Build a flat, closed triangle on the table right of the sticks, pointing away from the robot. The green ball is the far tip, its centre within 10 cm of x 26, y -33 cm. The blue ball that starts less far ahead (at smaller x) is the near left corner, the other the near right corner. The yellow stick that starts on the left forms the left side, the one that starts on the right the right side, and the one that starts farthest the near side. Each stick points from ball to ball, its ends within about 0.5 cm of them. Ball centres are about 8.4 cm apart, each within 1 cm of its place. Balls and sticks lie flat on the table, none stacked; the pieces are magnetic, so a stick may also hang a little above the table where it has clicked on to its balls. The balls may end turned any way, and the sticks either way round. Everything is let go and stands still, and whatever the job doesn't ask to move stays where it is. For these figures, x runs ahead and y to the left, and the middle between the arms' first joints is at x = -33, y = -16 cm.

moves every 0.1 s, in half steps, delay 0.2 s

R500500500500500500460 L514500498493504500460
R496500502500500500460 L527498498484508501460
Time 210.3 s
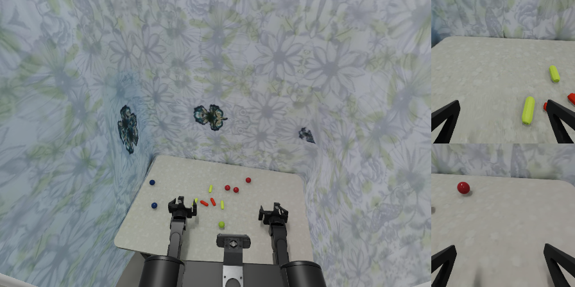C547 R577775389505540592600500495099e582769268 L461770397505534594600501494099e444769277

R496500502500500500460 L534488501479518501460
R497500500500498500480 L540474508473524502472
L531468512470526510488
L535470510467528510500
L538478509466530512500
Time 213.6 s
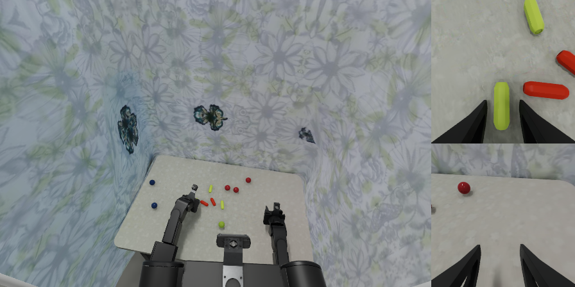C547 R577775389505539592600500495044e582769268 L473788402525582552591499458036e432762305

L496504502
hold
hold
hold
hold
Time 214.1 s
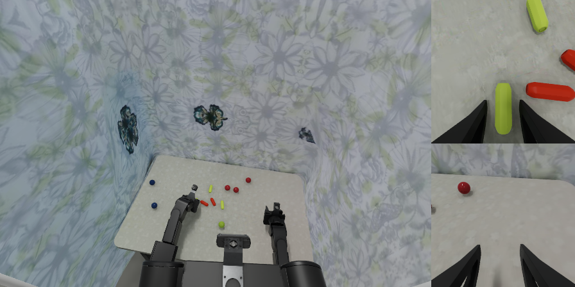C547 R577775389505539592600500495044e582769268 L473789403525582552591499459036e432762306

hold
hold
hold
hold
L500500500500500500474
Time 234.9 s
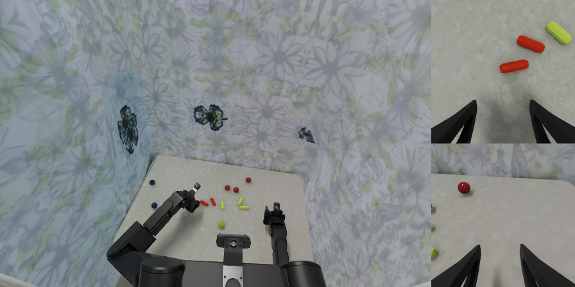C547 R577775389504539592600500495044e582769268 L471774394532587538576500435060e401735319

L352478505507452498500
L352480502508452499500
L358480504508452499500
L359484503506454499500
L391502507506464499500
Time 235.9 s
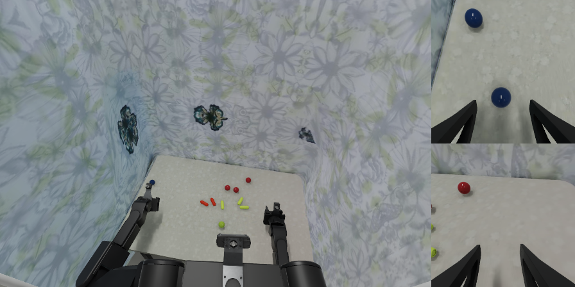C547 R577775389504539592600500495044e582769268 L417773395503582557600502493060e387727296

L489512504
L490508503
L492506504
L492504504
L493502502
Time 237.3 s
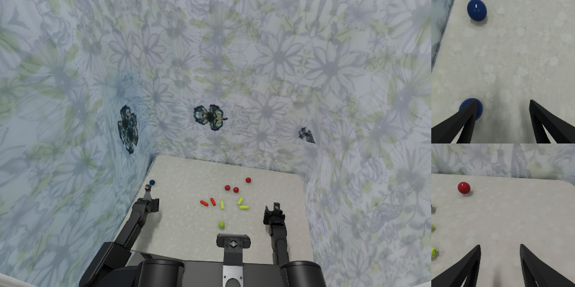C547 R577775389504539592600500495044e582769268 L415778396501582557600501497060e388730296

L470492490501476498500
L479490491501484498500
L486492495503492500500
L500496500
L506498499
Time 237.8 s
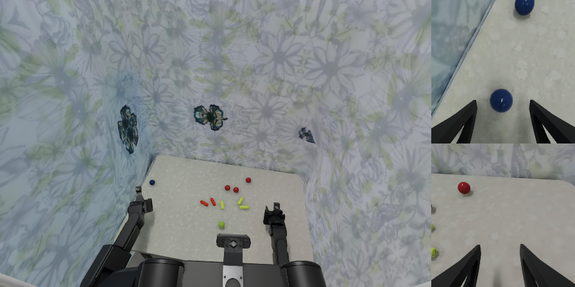C547 R577775389504539592600500495044e582769268 L404778393487583555598501521060e389731293

L506496499
L504496501
L504494501
L504494501
L503494500
L503496500
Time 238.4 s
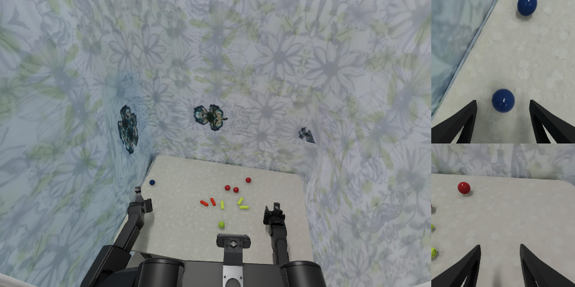C547 R577775389504539592600500495044e582769268 L403778393487582556598501521060e389732293

hold
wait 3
L499518502
L498536503
L496550499
L488556496493496500500
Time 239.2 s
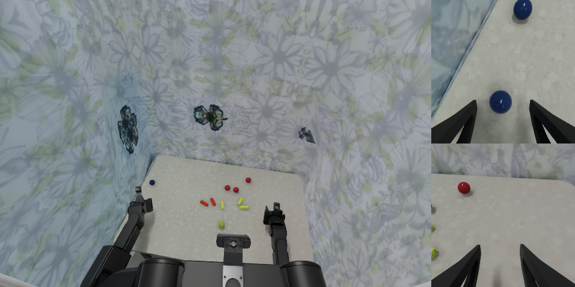C547 R577775389504539592600500495044e582769268 L404778394488581558598500520060e389732293

L486546495494496501500
L491540495
L495530496
L495526496
L495520496
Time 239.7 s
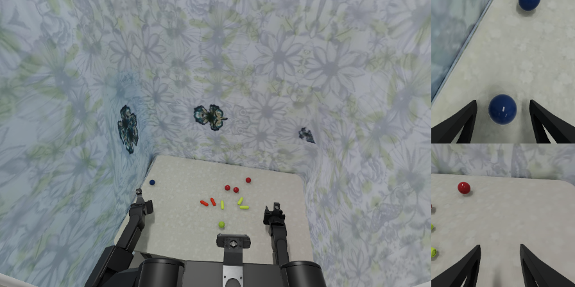C547 R577775389504539592600500495044e582769268 L403785394488581558598500521060e391735293

L498516496
L498514496
L497514498
L497514498
L498514496
L498508499
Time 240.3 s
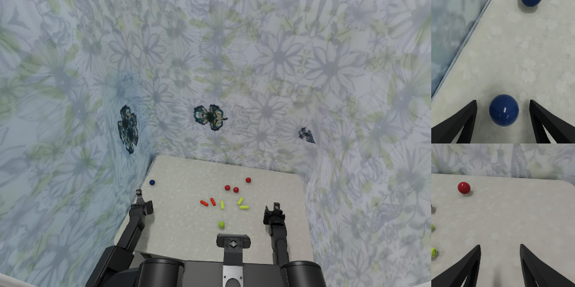C547 R577775389504539592600500495044e582769268 L403786394487581557598500522060e391735293

hold
hold
hold
hold
hold
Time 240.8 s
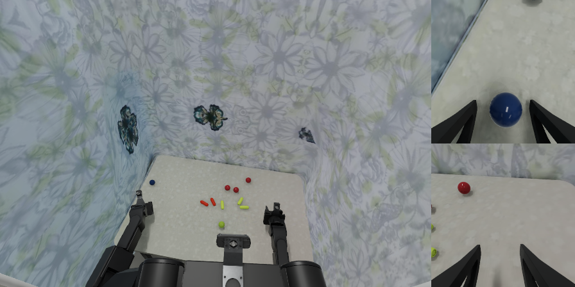C547 R577775389504539592600500495044e582769268 L402788394487582556598500522060e392735293

L500500500500500500468
L500500500500500500468
L500500500500500500480
L500500500500500500495
L500500500500500500495
L500500500500500500495
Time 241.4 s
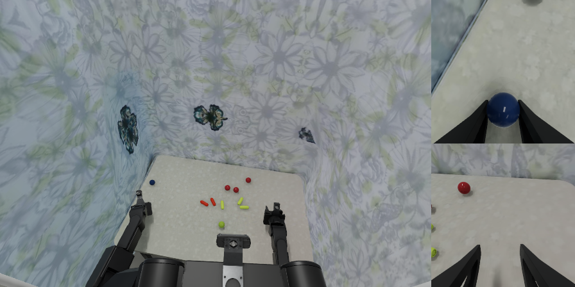C547 R577775389504539592600500495044e582769268 L402788394487582556598500522033e392735293

L499492502500500500505
L498484503
L499474504
L498466503
L504444505
L505422506504504501500
L545416510504520501500
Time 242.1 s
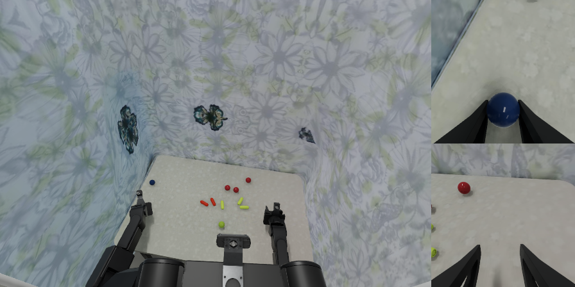C547 R577775389504539592600500495044e582769268 L404787392488584553598500522033e391735293

L585422515504530501500
L624442519504538498500
L645462515501544498500
L647474512498544499500
L657478512500544497500e541532554
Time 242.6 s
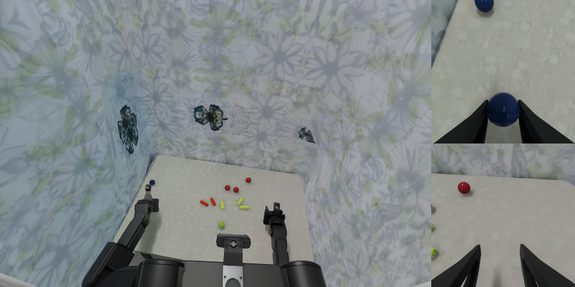C547 R577775389504539592600500495044e582769268 L419776393497585552600501503033e391733297

L655478511498542499500e548534559
L654478510498542496500
L651476513500542500500
L644476512500540500500
L651478507498542499500
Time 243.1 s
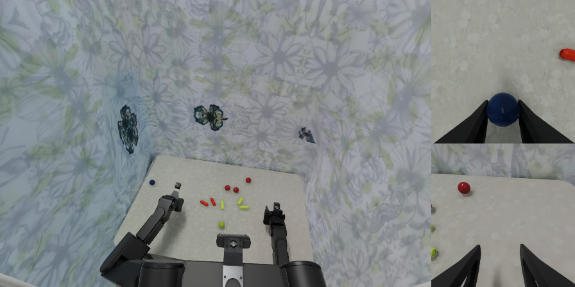C547 R577775389504539592600500495044e582769268 L454775394514588545595501468033e400739311

L645484508497540500500
L639488513498540503500
L636490514496538505500e572484593
L634490512496538505500e577474594
L634490509494540505500
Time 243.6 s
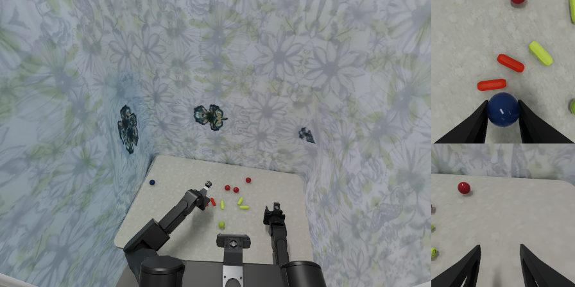C547 R577775389504539592600500495044e582769268 L491773395528590534577500436033e417742330

L631494510495536504500
L628498510496534505500
L594516506496526505500e570468556
L566530506498518503500e550470541
L520540503498508506500
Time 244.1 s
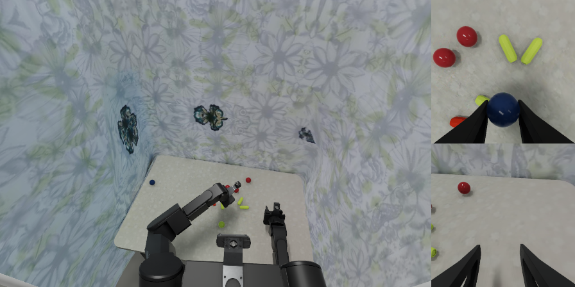C547 R577775389504539592600500495044e582769268 L524772396534592520551500414033e438737348

L500540503
L497526500
L501520496
L502512494
L500510493
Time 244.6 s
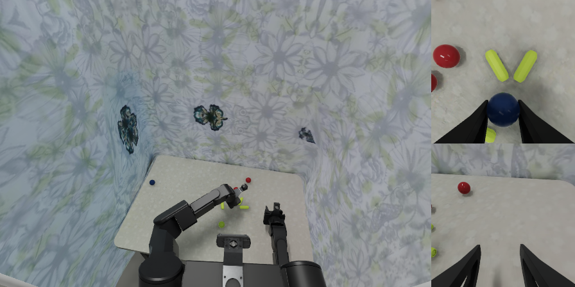C547 R577775389504539592600500495044e582769268 L530779397533593518546501411033e444735352

L500508493
L500508493
L500508493
L501506496
hold
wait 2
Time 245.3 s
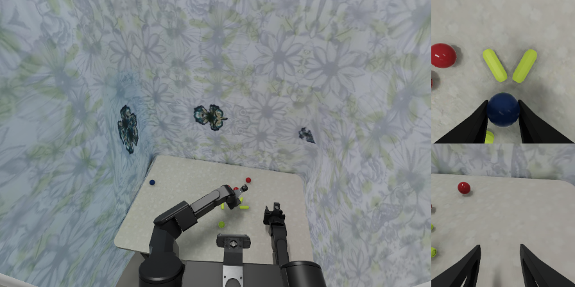C547 R577775389504539592600500495044e582769268 L530780396533593518546501411033e444735352

L505514496
L509530495
L507536490
L502534491
L498522499
L498516499
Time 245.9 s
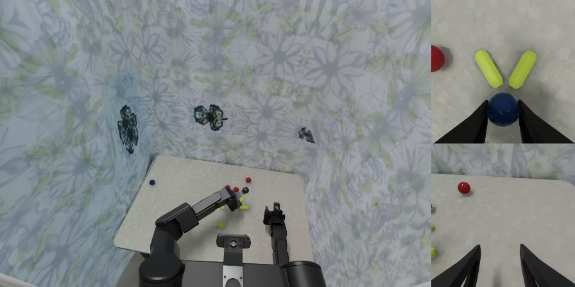C547 R577775389504539592600500495044e582769268 L532785395533593518546501411033e446737351

L500510497
L500506497
hold
hold
hold
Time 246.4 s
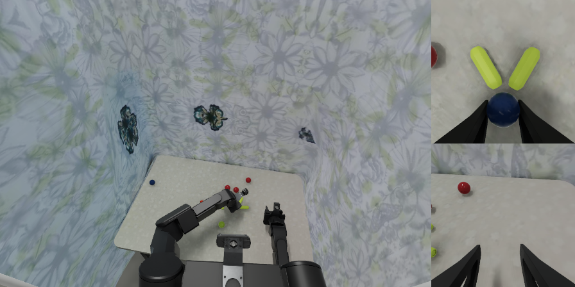C547 R577775389504539592600500495044e582769268 L532788395533593518546501411033e446738351

hold
L504504501
L509506502
L507508500
L503506500
L497504500
L496504499
L496504499
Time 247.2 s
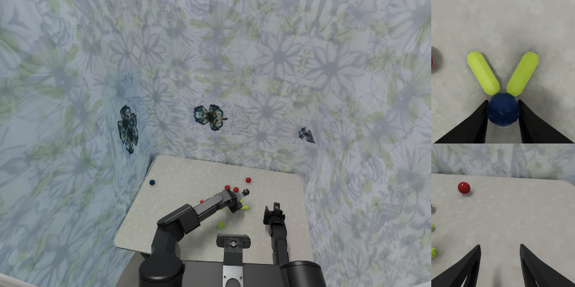C547 R577775389504539592600500495044e582769268 L533788395533593518546501411033e447738351

L496504499
L496504499
L497504500
L497504500
L497504500
L496504502
L497504500
L497504500499500502527
L497504500500500500527
L499498502500500500518
L502492501
L503490502
L503490502
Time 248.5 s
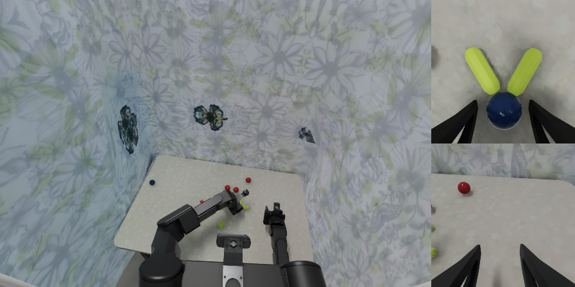C547 R577775389504539592600500495044e582769268 L533790395532593517546500411058e447738350

L502492504
L499488504
L499486504
L499478502
L500470500
L497448498
L484434498502498494500
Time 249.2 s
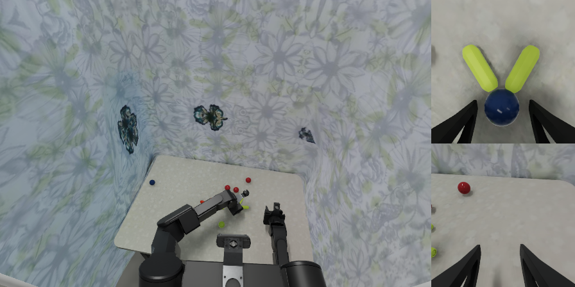C547 R577775389504539592600500495044e582769268 L532789394531594516545500411058e446738350

L443430519506484492500
L407434532506472492500
L377458542506464492500
L367474545506462492500e401486465
L364494536503462492500e406488458
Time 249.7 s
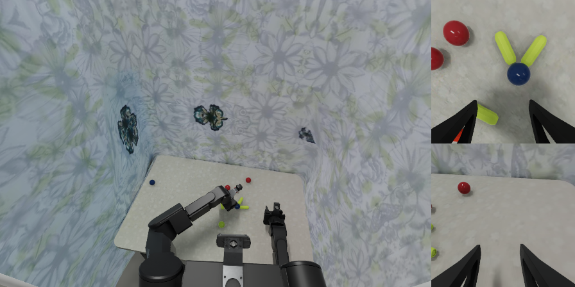C547 R577775389504539592600500495044e582769268 L520777397531592522557501418058e436736348

L361492540505462494500
L363488541505460494500
L363488541505460494500
L363490541505460494500
L359492543505460496500
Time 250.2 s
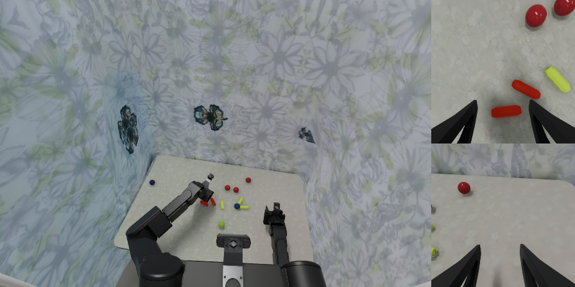C547 R577775389504539592600500495044e582769268 L487774408525590537581501442058e416733339

L357496544505458496500
L349500546504456498500
L346502543503456500500
L346500543504456498500e477496477
L347500544504456498500e485498483
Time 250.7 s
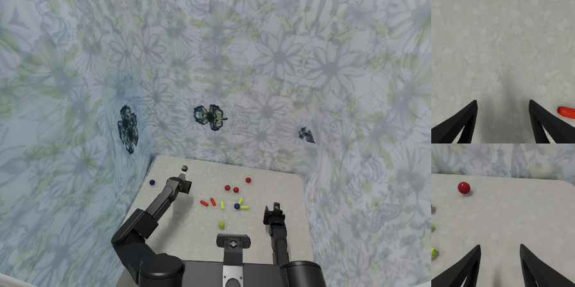C547 R577775389504539592600500495044e582769268 L455770420514586550596501472058e405729332

L346502543504454498500
L347504542504456501500
L346496543504456501500
L378502540504466501500
L406514534504474501500
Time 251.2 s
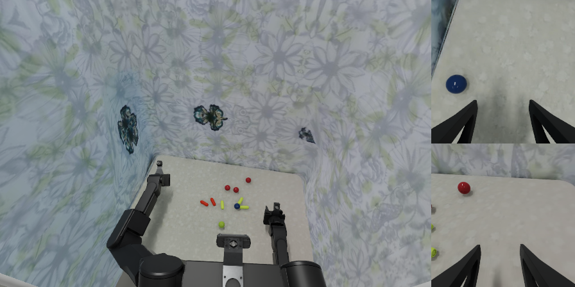C547 R577775389504539592600500495044e582769268 L422772430497584555600500506058e402728329

L449534514500484500500
L471538505500492500500
L500526507
L499524502
L498512503
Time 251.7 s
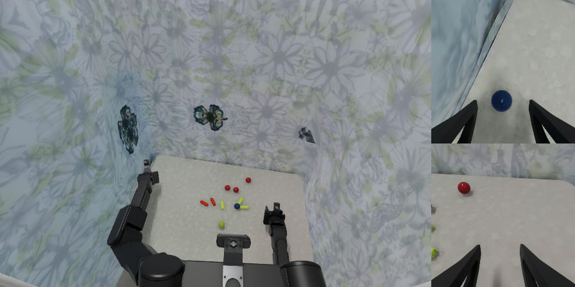C547 R577775389504539592600500495044e582769268 L406776435487582556598501520058e402726332

L498506503
L498504503
L497504500
L497504500
hold
L496518505
L496534505
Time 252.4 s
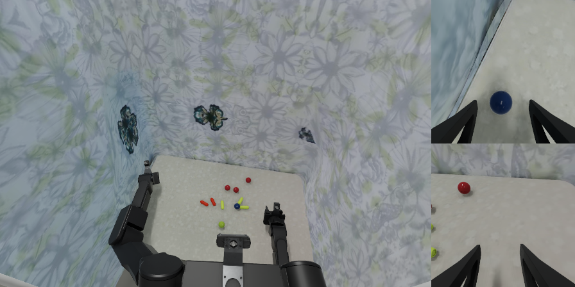C547 R577775389504539592600500495044e582769268 L406778435488582556598501520058e403727332

L493542502
L490538500
L490530500
L487524500
L487516500
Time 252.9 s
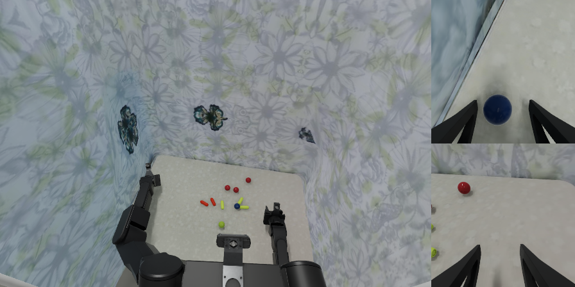C547 R577775389504539592600500495044e582769268 L406785436489582557598500520058e406729333

L487508500
L487502500
L486500499
L486498499
L486498499
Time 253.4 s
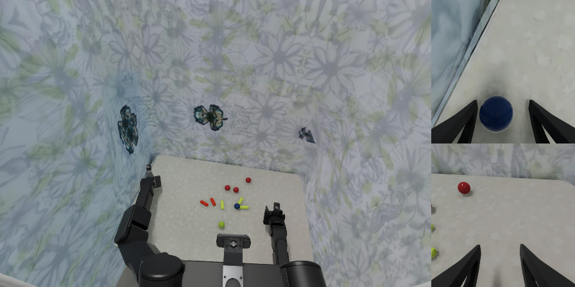C547 R577775389504539592600500495044e582769268 L406788436489582557598499520058e407729334

L487498500
L487498500
L487498500
L486498499
L484494498
L482490494
L486482492
L495472491
L497454485
L499450474
L503434480
L512416491
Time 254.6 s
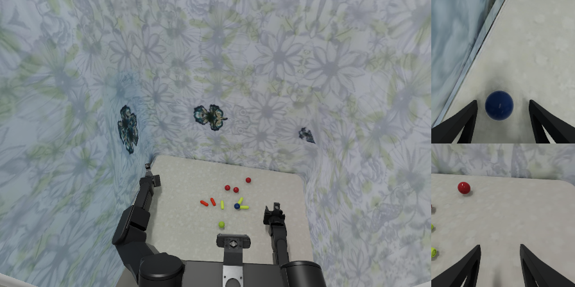C547 R577775389504539592600500495044e582769268 L406784434488583555598500522058e405729333

L511432519506504499500
L506462535506504502500
L496496528
L495520514
L493526502
